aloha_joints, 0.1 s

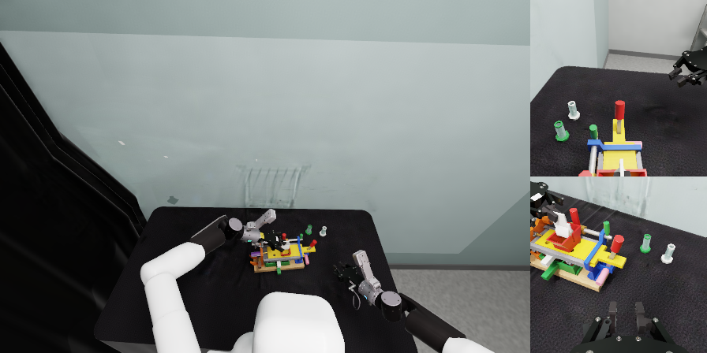R joints 51 90 -85 -122 73 -1 -6, 427 -237 178, 75 46 -47, 52 -85 0, 21. L joints -83 34 108 -68 -73 0 -41, 528 -12 172, 14 -85 -50, -98 -17 2, 4. Camera -79 65 1197, 70 2 -71, 5 -100 3
[-1.451, 0.588, 1.880, -1.183, -1.280, 0.003, -0.713, 0.05, 0.887, 1.564, -1.481, -2.128, 1.279, -0.018, -0.100, 0.30]

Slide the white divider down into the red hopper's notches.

[-1.448, 0.585, 1.881, -1.183, -1.280, 0.003, -0.710, 0.00, 0.887, 1.564, -1.481, -2.128, 1.279, -0.018, -0.100, 0.30]
